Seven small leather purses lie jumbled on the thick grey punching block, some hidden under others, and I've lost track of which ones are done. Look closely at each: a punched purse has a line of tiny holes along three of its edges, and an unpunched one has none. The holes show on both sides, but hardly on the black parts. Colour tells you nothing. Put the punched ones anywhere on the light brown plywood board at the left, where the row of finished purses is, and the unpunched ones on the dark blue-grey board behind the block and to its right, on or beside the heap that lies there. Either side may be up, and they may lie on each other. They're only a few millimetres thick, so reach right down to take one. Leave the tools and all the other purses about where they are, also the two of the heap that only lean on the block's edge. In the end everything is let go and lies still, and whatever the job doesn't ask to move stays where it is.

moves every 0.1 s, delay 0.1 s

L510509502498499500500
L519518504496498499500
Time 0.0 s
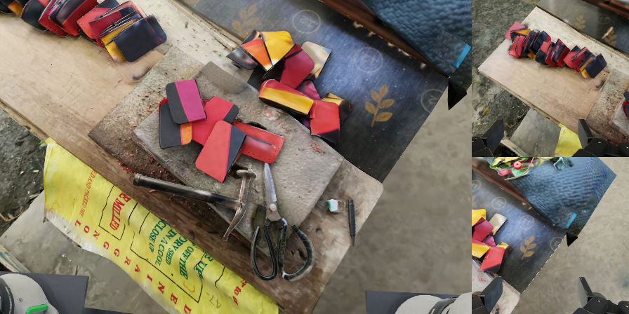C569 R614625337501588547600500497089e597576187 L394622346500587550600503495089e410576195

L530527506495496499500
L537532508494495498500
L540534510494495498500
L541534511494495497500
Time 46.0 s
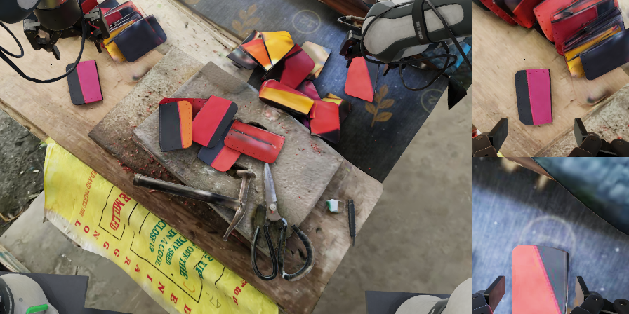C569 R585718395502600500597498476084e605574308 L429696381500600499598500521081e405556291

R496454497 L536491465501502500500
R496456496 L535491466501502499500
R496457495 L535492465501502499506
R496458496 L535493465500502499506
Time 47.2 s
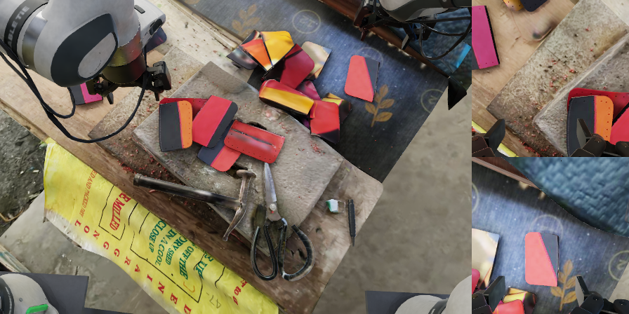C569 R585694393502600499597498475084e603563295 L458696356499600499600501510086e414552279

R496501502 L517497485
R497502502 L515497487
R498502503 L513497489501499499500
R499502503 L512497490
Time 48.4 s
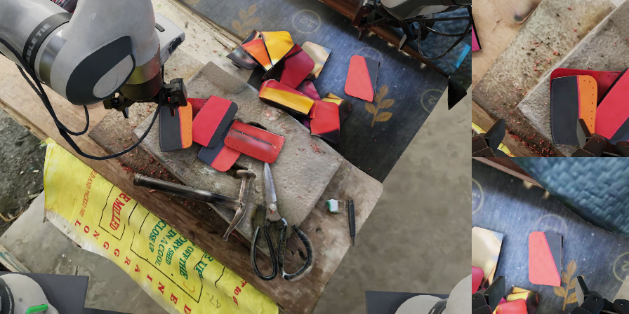C569 R584695394500600499597500476084e603563295 L465697349499600499600501507086e416552278

L504496497
L504496497
L504496497
L502496498
L501497499
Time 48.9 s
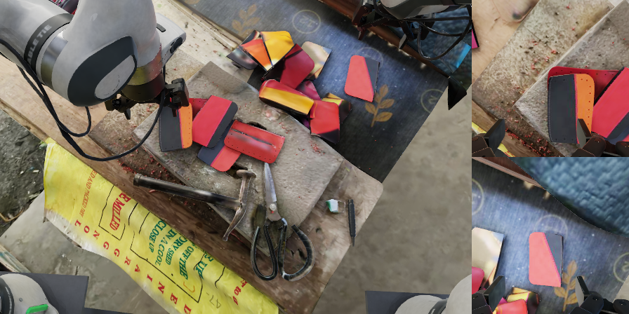C569 R584695394500600499597500476084e603563296 L466697349500600499600500509086e416552277

L499498500
hold
hold
hold
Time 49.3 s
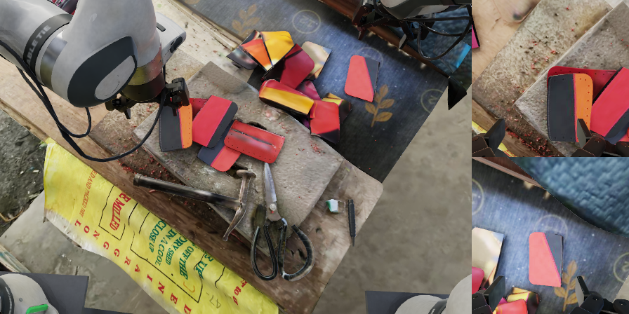C569 R584695394500600499597500476084e603563296 L466696349500600500600500509086e416551276

hold
L508506495500501497500
L516511490500501494500
L522517486500502491500
L526522485500503490500
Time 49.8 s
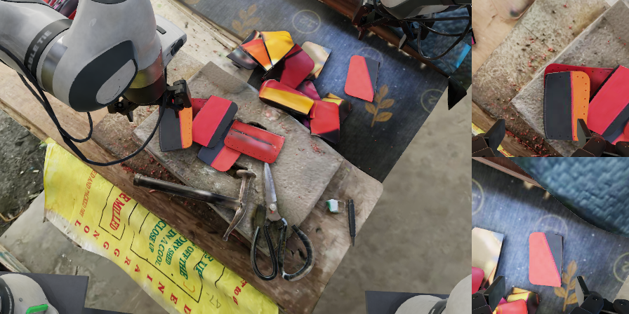C569 R584695394500600499597500476084e603563296 L469697347504600500599496510086e417552276

L519519490499503492500
L517521493499503493500
L515522497499503493500
L515523497499503493500
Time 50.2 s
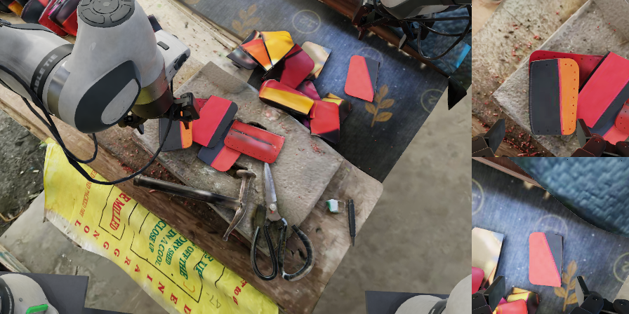C569 R584695394500600499597500476084e603563296 L473702343510600501599490510086e417552279

L513519498499502494500
L511518499499502496500
L509516500499502497500
L508516501499503498500
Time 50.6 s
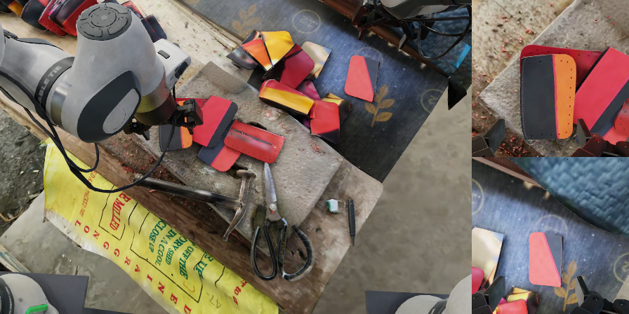C569 R584695394500600499597500476084e603563296 L475706342514599501599486510086e417554284

L507516502
L506517503
L506517504
L506515504
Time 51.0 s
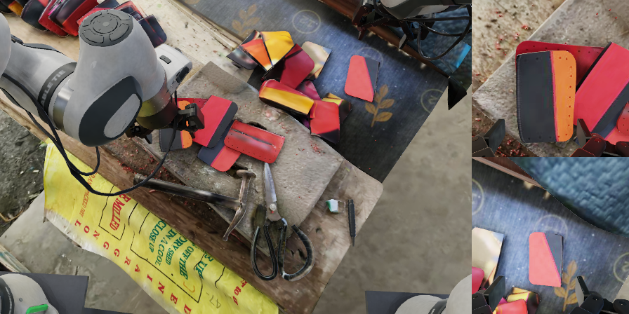C569 R584695394500600499597500476084e603563296 L476709342514599500599486508086e417555287

L507512504
L507509505
L507507505
L506506506
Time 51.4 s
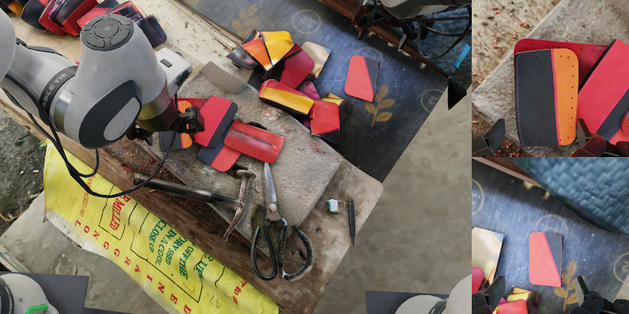C569 R584695394500600499597500476084e603563296 L476710341514599500599486508086e418556289

L506506505
L506506504
L504505503
L503503502
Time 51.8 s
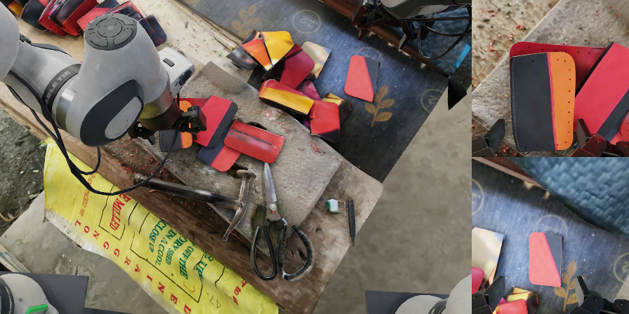C569 R584695394500600499597500476084e603563296 L477711343515599500599485507086e418557291

L501501501
hold
hold
L499498499
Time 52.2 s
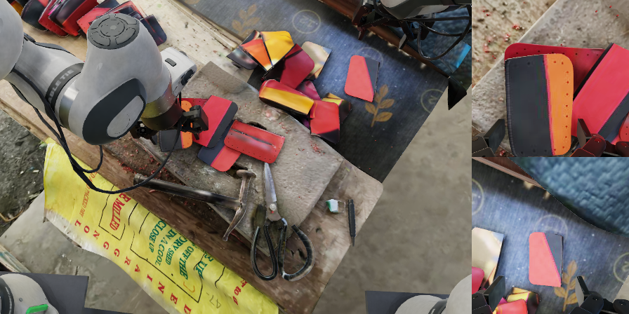C569 R584695394500600499597500476084e603563296 L478712343515599499599485507086e418558292

L498498499
L498498499
L498498499
L498498499
L498498499
L498498500
L498498499
L498499499
L498499499
L498499499
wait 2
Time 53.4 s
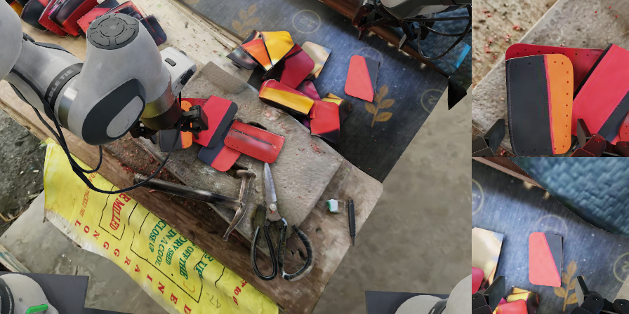C569 R584695394500600499597500476084e603563296 L477712343515599500599485507086e418557292

hold
hold
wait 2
L501501500500499500460
L501501500500499500460
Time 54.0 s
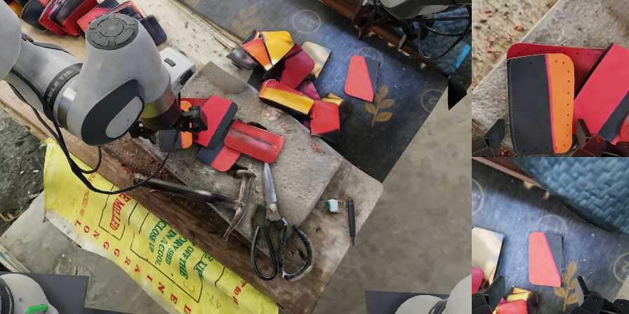C569 R584695394500600499597500476084e603563296 L477711343515599500599485507084e418557291

L501501500500500500462
L500501499500500500472
L496504499499500500479
L496504499499500500480
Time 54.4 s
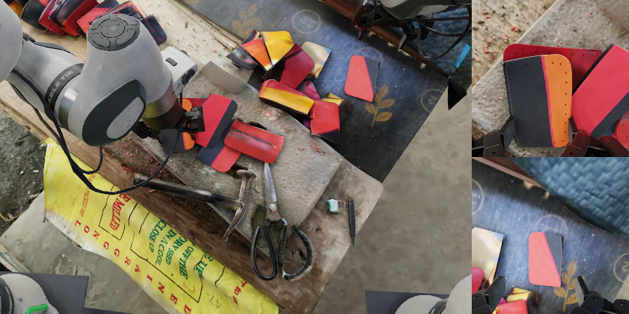C569 R584695394500600499597500476084e603563296 L478711343515599501599485507066e418557291

L497504499499500500480
L497503499
L497503499
L497503499
L498503499
L498503499
L498503499
L498503499
L498503499
L498503499
L498503499
L498503499
L498503499
L498489499
L498476500
L484461507499500501490
